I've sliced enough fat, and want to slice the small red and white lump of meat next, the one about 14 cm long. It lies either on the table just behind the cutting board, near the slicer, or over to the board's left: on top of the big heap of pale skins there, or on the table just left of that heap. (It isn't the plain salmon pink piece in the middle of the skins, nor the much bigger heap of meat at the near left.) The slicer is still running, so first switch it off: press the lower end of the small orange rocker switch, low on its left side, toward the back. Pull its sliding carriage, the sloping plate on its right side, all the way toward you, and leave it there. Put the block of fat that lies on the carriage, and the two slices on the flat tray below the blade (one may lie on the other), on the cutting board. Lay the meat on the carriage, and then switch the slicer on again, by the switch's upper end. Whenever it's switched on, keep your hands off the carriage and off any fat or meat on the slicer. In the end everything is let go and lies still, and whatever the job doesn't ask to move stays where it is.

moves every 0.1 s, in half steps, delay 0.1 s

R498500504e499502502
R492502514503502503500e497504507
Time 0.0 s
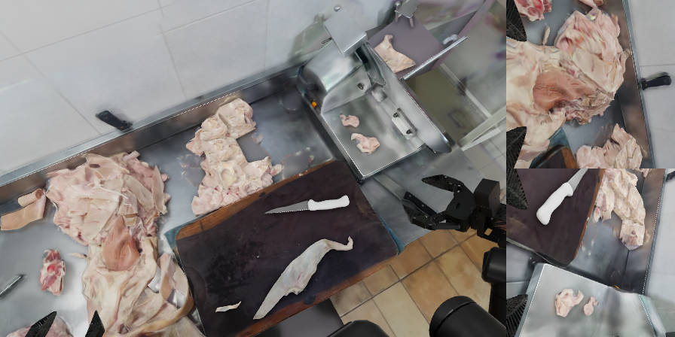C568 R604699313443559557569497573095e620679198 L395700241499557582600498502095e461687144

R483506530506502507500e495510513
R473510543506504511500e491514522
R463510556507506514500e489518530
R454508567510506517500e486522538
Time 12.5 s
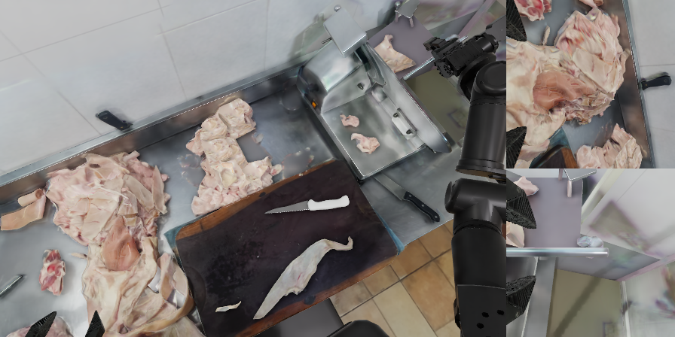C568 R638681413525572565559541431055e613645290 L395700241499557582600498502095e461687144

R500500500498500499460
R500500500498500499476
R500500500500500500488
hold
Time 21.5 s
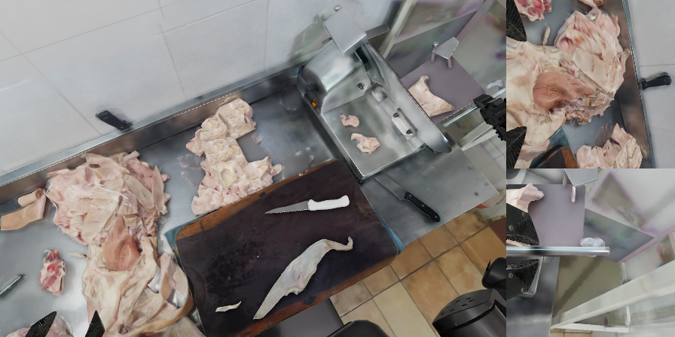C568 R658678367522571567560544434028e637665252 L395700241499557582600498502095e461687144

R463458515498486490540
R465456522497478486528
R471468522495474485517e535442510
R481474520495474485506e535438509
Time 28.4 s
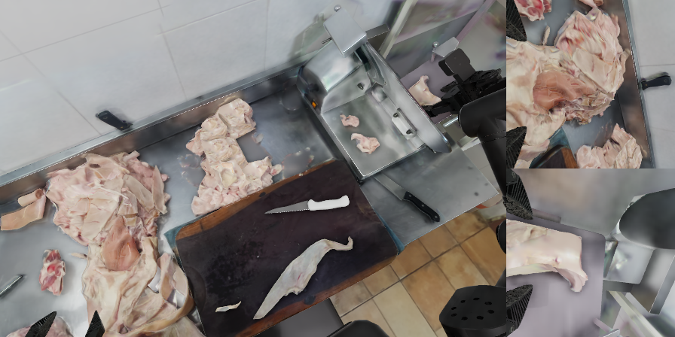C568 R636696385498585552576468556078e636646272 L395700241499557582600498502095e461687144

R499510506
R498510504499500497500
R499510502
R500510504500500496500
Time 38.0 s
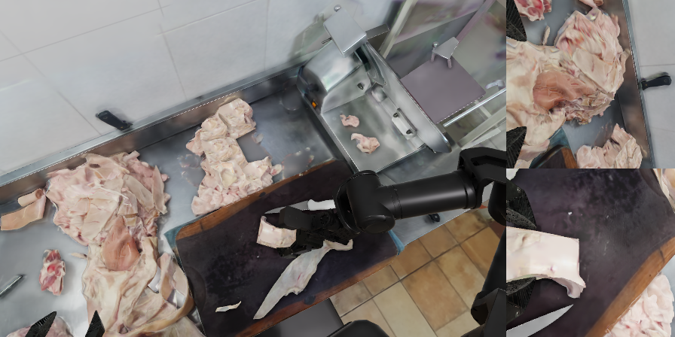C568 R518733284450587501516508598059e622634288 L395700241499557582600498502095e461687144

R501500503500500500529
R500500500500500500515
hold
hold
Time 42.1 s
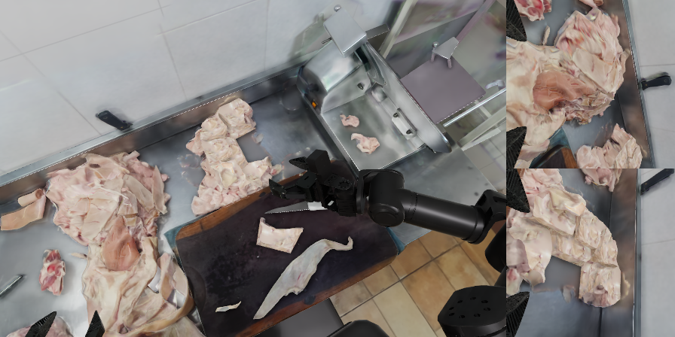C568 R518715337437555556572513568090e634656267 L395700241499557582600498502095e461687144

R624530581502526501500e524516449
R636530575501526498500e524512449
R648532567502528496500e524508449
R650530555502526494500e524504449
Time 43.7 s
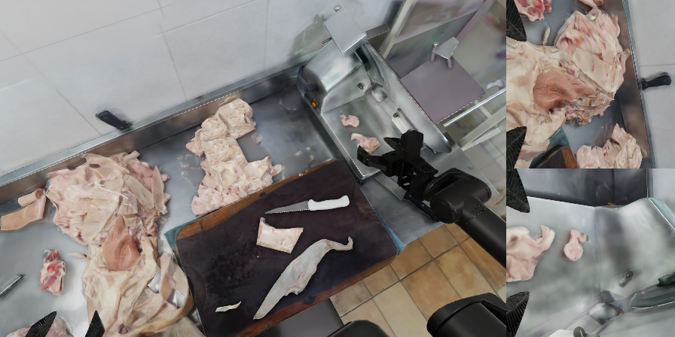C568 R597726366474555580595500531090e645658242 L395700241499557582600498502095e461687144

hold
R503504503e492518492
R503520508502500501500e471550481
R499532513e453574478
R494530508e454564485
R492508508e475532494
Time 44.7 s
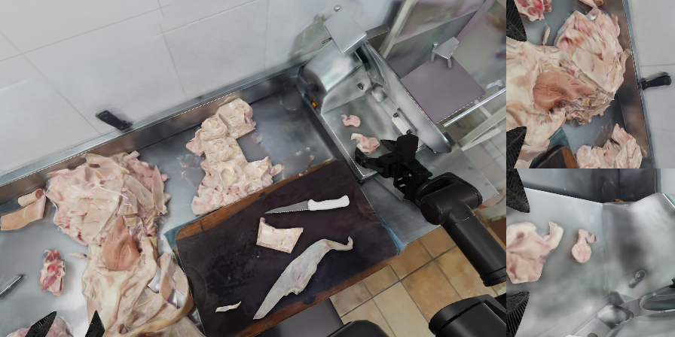C568 R597732368474554580595500531090e638669238 L395700241499557582600498502095e461687144

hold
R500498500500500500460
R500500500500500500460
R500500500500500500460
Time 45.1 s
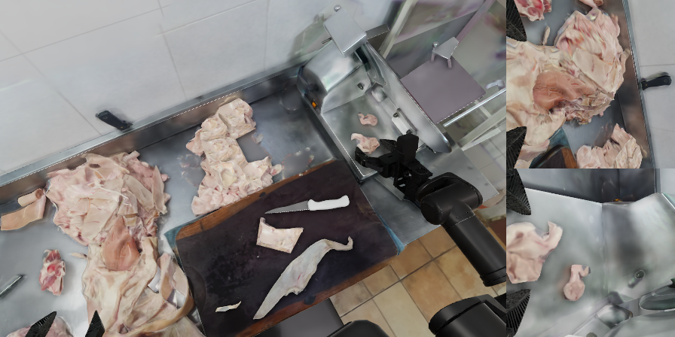C568 R597732368474554580595500531078e638669238 L395700241499557582600498502095e461687144

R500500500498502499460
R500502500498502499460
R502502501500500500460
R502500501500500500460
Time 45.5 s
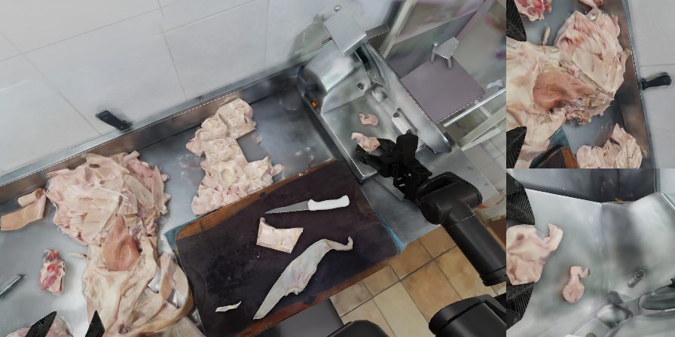C568 R597732368474554580595500531067e638669238 L395700241499557582600498502095e461687144

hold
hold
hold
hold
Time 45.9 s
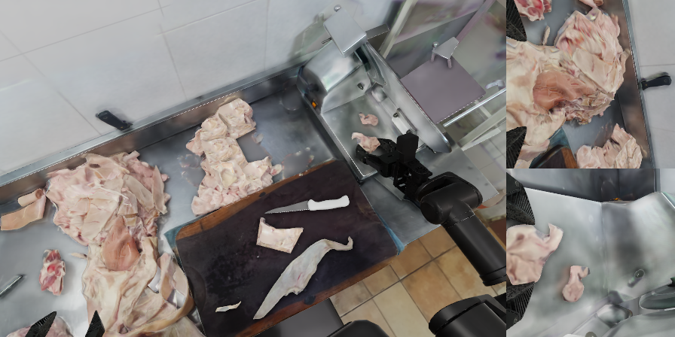C568 R597732368474554580595500531067e638669238 L395700241499557582600498502095e461687144

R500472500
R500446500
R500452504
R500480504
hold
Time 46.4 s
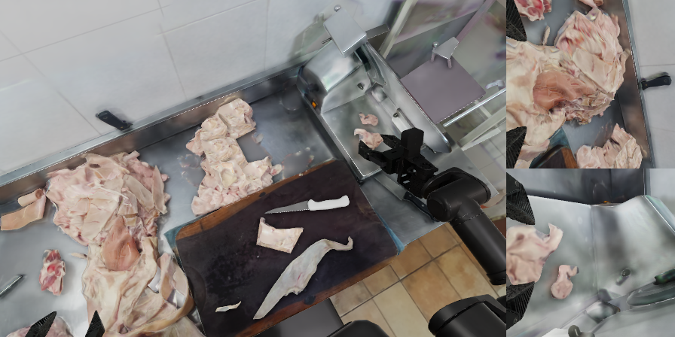C568 R597725368474555580595500531067e640667238 L395700241499557582600498502095e461687144

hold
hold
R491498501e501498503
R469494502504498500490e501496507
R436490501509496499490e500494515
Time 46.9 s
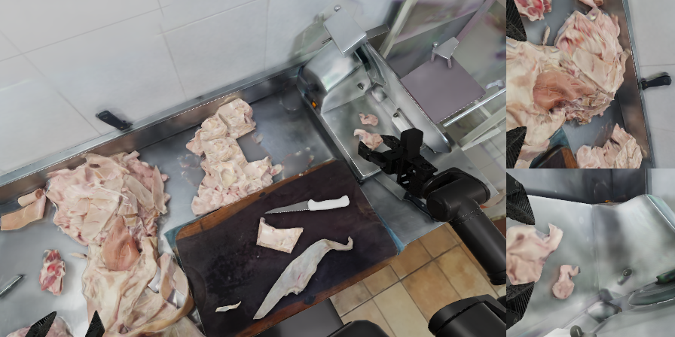C568 R596725368475554580595500530067e640667239 L395700241499557582600498502095e461687144

R411490495511496500490e501492522
R396492484511496500490e501490529
R391496469510496502490e502486531
R398504453507500505490e502482531
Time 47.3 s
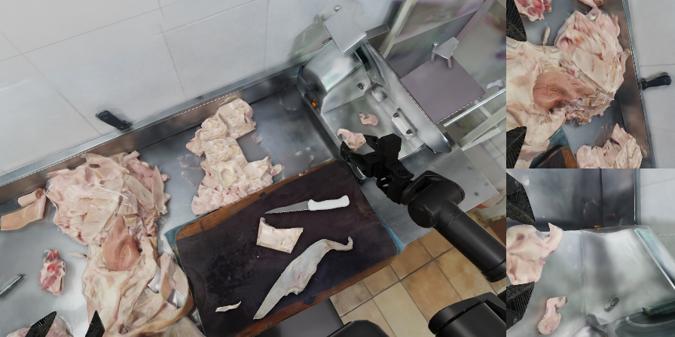C568 R579723366475548584595498530067e640665243 L395700241499557582600498502095e461687144

R415514438501504503490e504480532
R436522425497508503490e505478530
R460526420495512502490e506478527
R485536418491512501490e506478522
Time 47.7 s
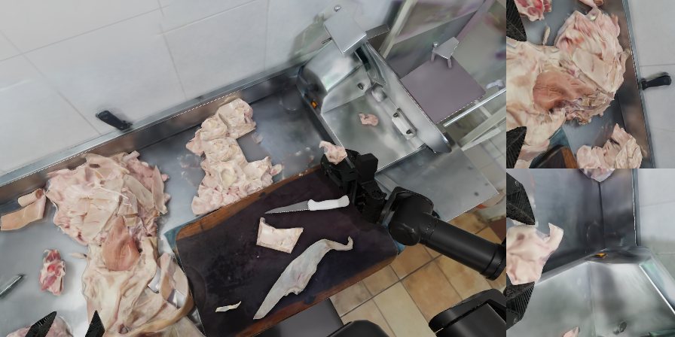C568 R565726354480547586597500523067e641661249 L395700241499557582600498502095e461687144

R502536423489514500490e507478518
R517532433488514497490e506480516
R516524446490510498490e506484511
R511512468496506498490e504490506
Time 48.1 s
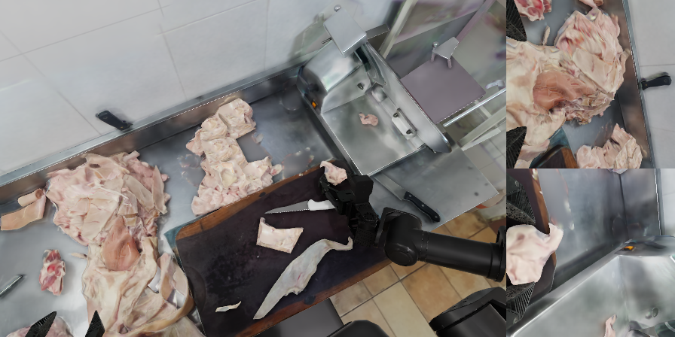C568 R567733339490553584599501512067e642657252 L395700241499557582600498502095e461687144

R503504488e501496503
hold
R499496502
R497496501
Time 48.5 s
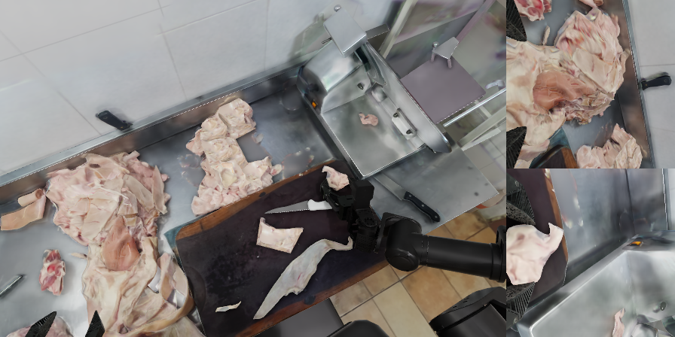C568 R568735336491555583599500510067e642656253 L395700241499557582600498502095e461687144

R497496501
hold
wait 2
R500500500500500500514
R500500500500500500514
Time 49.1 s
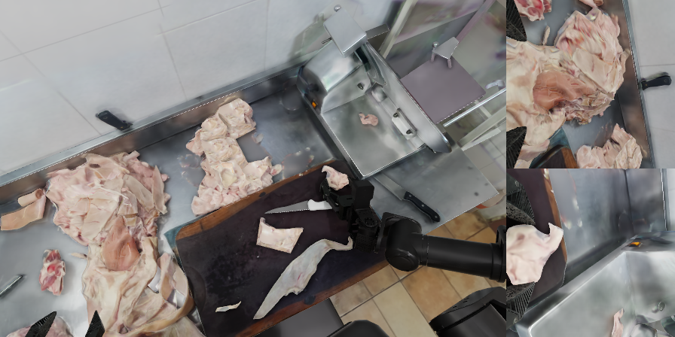C568 R568734336491554583599500510067e642656253 L395700241499557582600498502095e461687144

R500500500500500500512
R500500500500500500506
hold
hold
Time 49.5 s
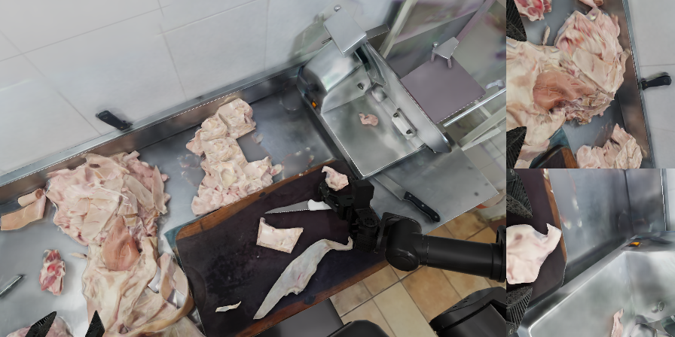C568 R568734336491554584599500510080e643656253 L395700241499557582600498502095e461687144

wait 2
R500464500
R500428500
R498446504
R501484503
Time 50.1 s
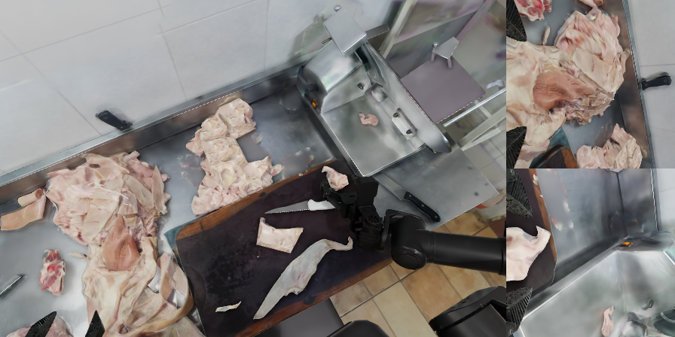C568 R568726336491554584599501510080e644651255 L395700241499557582600498502095e461687144

R503504497
hold
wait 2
R505500515e497502501
R518498555505504498500e493512501
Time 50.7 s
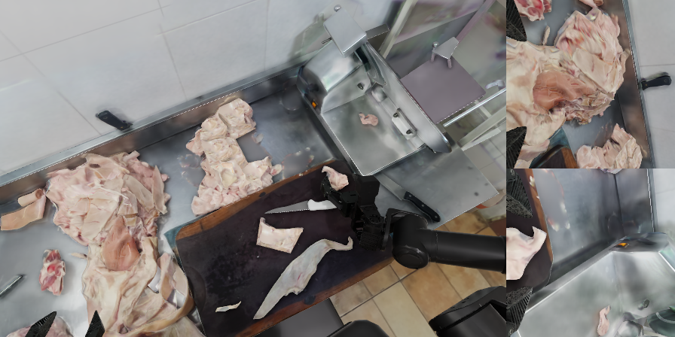C568 R568725336491554583599500510080e644650256 L395700241499557582600498502095e461687144

R540494606513510495500e483528504
R559490642515514495500e474540504
R580486660515520500500e469546506
R599488655512524503500e463546510
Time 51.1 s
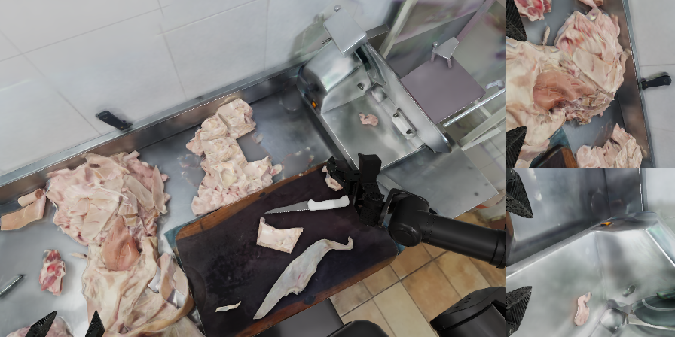C568 R578725358498548588600496504080e641655256 L395700241499557582600498502095e461687144

R606500634506524502500e462544512
R601504606500524504500e462540512
R580510573499520508500e467530510
R547506542499514508500e479518508
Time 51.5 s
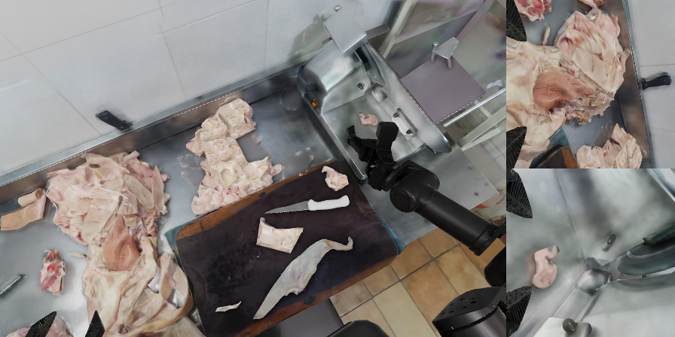C568 R598726383511546588599498488080e635663258 L395700241499557582600498502095e461687144

R517504516498506504500e490508504
R498500506
hold
hold
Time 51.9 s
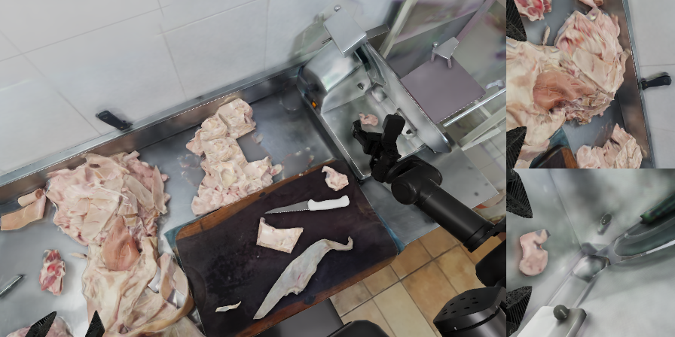C568 R602727386514547587599500484080e632664260 L395700241499557582600498502095e461687144

hold
R494508504e497496507
R493522517499496502500e494486525
R504528526500494500500e494474539
R521512526e497476533
R515498515e500486515
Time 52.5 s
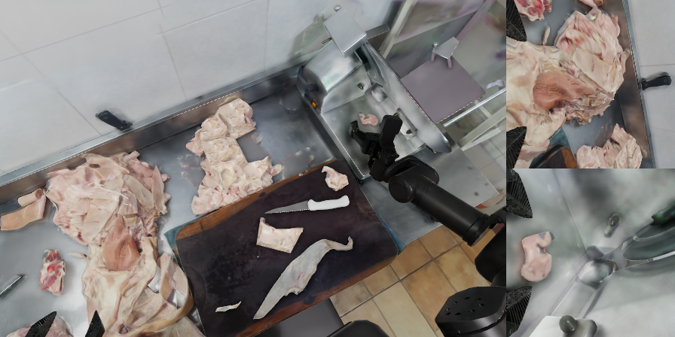C568 R603732390511548587599501486080e631662264 L395700241499557582600498502095e461687144

R504494506
hold
hold
hold
R502500501500500500460
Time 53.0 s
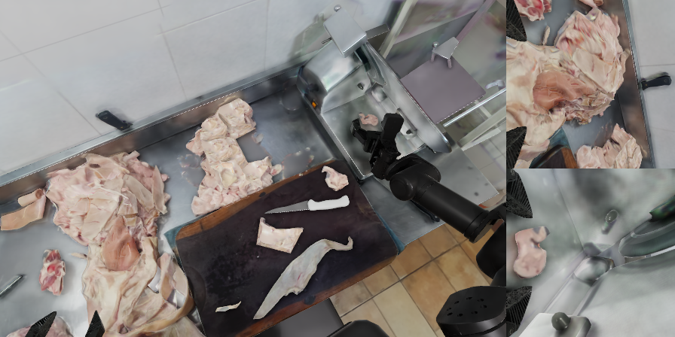C568 R603731390512547587599501487080e631661265 L395700241499557582600498502095e461687144

R502500501500500500460
R500500500500500500460
R500500500500500500460
R500502500500500500460
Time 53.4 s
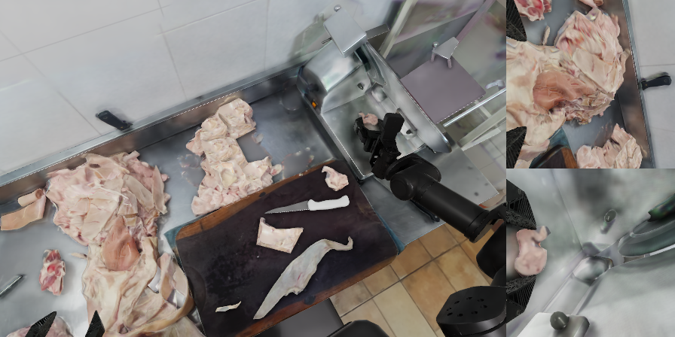C568 R604731391512547588599501486056e631661265 L395700241499557582600498502095e461687144

R500502500500500500460
R500502500500500500460
hold
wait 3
R482464481498496499490
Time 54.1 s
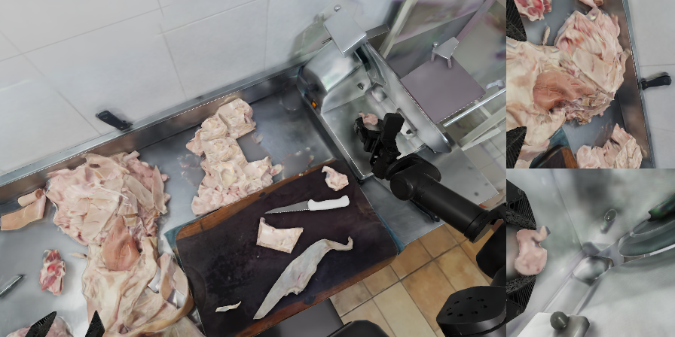C568 R604731391512547588599501486056e632660265 L395700241499557582600498502095e461687144

R467428466498492499490
R452414456503488499460
R448426443503488499460
R441440434500488500460
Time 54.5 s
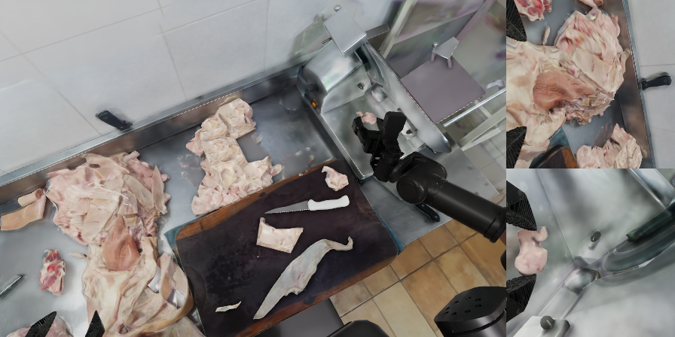C568 R594717381506547588600501492054e639650264 L395700241499557582600498502095e461687144

R442436436501490498490
R465460464501494498490
R489484491
R502496501
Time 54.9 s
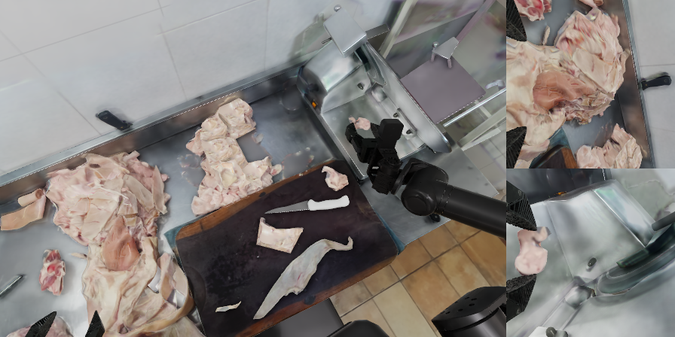C568 R587710373503547588600500497054e643643263 L395700241499557582600498502095e461687144

R501494503
R501494503
R499494502
R500496500
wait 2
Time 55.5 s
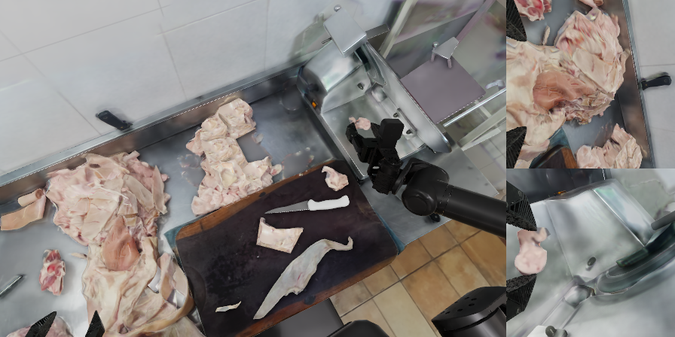C568 R587710373503547588600500497039e643643263 L395700241499557582600498502095e461687144

R500500500500500500460
R500500500500500500477
R500500500500500500490
hold
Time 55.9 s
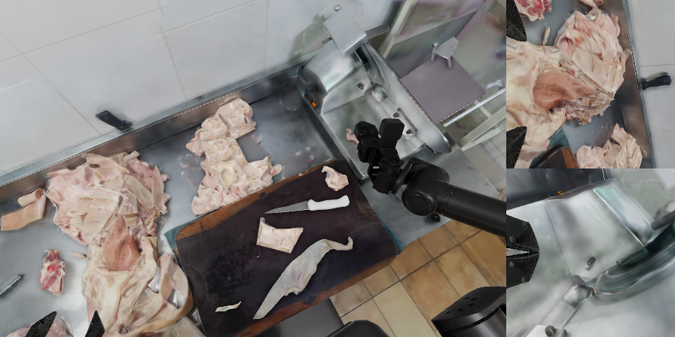C568 R587710373503547588600500497000e643643263 L395700241499557582600498502095e461687144

hold
R501512498497498501540
R502524496497496501540
R506530496496498498540
R505534493494498498540
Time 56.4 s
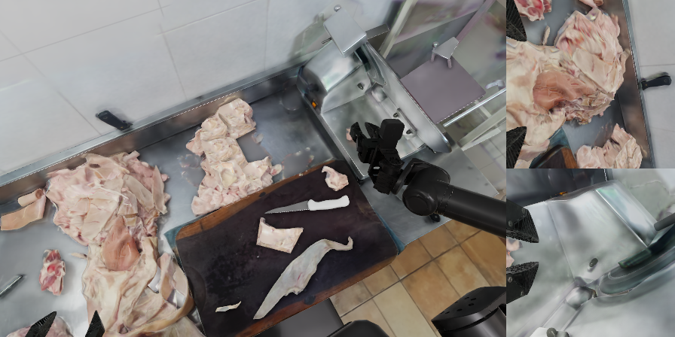C568 R587712373501548588600500498031e643643263 L395700241499557582600498502095e461687144

R500522496497498501534
R499518497497498501523
R500522496496498498511
R502526494
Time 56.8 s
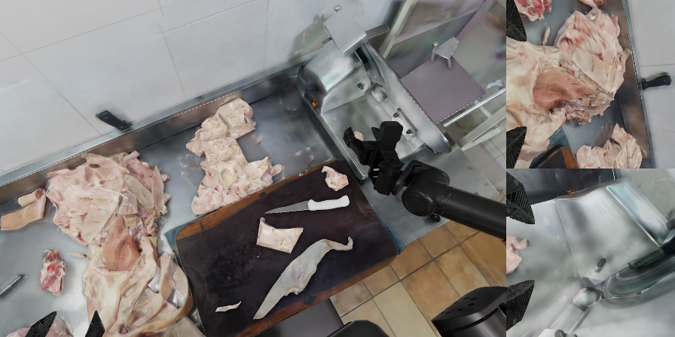C568 R588716372500550587600500500071e643645263 L395700241499557582600498502095e461687144

R500522496497498501500
R500522496
R502520496496498500500
R501518494
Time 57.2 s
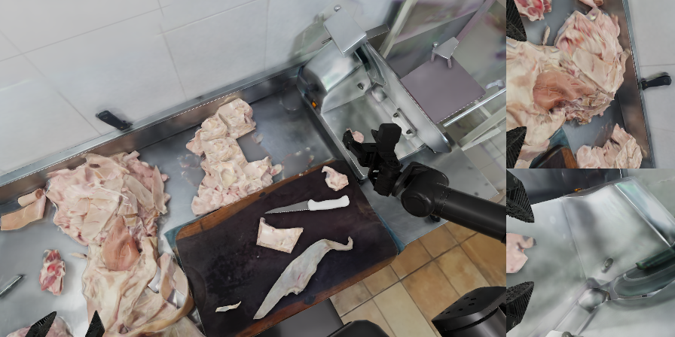C568 R588719372499551586600500501072e643646262 L395700241499557582600498502095e461687144

R502514496
R502516496
R500516496
R498514495498498499500
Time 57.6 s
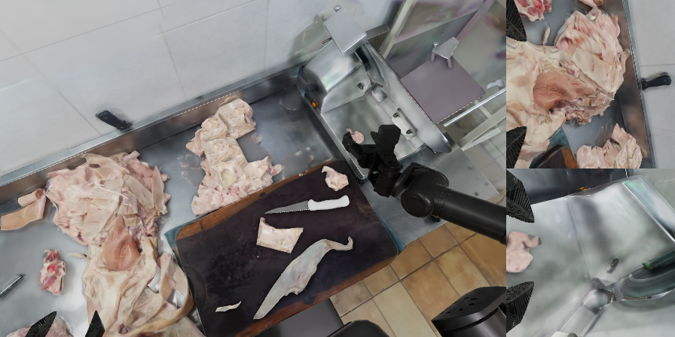C568 R588721372499552585600500501072e643647262 L395700241499557582600498502095e461687144

R499514497
R501514498
R500514496497498501500
R498514495
